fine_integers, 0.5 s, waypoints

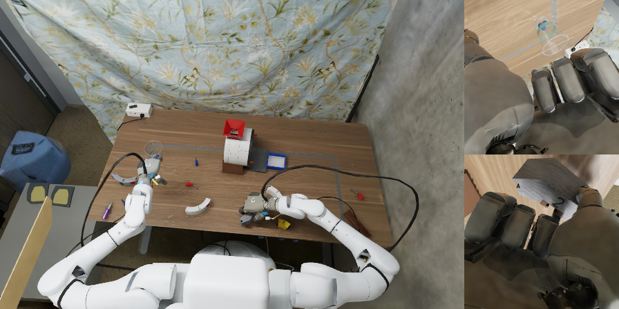R 360 -61 74, 1 3 -100, -53 -85 -3, 33, tips -37 -151 234, -35 -195 235, -9 -152 134, 12 -153 130, 32 -157 124. L 497 356 191, 24 10 -97, 90 36 26, 95, tips -66 118 226, -70 232 225, -23 155 128, -2 156 126, 18 164 119. Camera -106 5 1329, 54 2 -84, 6 -100 1
36026,-6062,7375,-29918,8538,33,3261,-3737,-15127,23414,-3464,-19539,23499,-940,-15169,13391,1195,-15325,12962,3188,-15662,12366,49687,35621,19095,16684,24717,3258,9498,-6596,11757,22616,-6957,23194,22535,-2302,15532,12753,-200,15624,12591,1843,16417,11945

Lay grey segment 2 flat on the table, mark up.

37047,-6404,5975,-30154,7473,-225,0,-3753,-15094,23421,-3450,-19500,23492,-939,-15167,13393,1195,-15325,12962,3188,-15662,12366,49693,35633,19098,16706,24712,3314,9500,-6595,11756,22617,-6958,23194,22535,-2301,15529,12757,-200,15624,12592,1843,16417,11945
